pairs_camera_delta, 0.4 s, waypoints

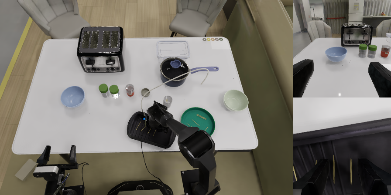R 40 160 995, -1 46 89, 90 39 -20, 41. L -357 214 776, -4 -86 51, 100 -1 7, 82. Camera 975, 1 -45 -89

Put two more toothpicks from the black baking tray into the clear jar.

R: position x=+1 y=+2 z=+3 grip=-41
